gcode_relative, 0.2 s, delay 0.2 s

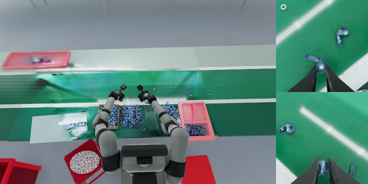R 608 1 46, 56 43 -71, 61 -79 0, 13. L 599 164 44, 37 -30 -88, -63 -77 0, 13. Camera -118 13 1260, 53 0 -85, -3 -100 -2

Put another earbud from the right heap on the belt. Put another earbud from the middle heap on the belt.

T1 G91 G1 X4.6 Y2.2 Z-5.6 A0.4 B-0.8 C-0.4 S8.1
T2 G91 G1 X3.3 Y0.9 Z-6.2 A-0.1 B-0.1 C0.1 S7.0
